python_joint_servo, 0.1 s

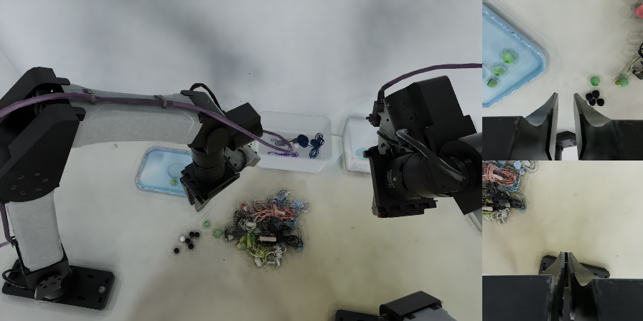R joints 27 57 65 -74 5 11, 162 -235 201, 39 11 -91, 26 -97 0, 4. L joints -48 110 74 -56 0 -7, 198 81 37, -2 2 -100, -67 -75 0, 17. Camera -107 -58 715, 53 8 -85, 16 -99 0
right.servo_j([0.475, 0.997, 1.128, -1.287, 0.085, 0.191])
right.gripper.move(0.004)
left.servo_j([-0.843, 1.917, 1.297, -0.976, 0.002, -0.114])
left.gripper.move(0.017)

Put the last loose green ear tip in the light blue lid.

right.gripper.move(0.000)
left.servo_j([-0.934, 1.884, 1.334, -1.028, -0.005, -0.076])
